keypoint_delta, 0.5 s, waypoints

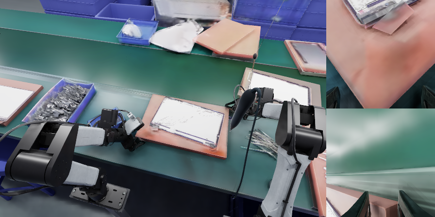R 342 696 596, -50 59 64, 64 75 -19, 30. L -116 701 426, 58 70 41, 58 -1 -81, 81. Camera 719, 0 76 64, 100 0 0

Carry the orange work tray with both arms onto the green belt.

R496498507505503503507501503 L502503502499499505504498498
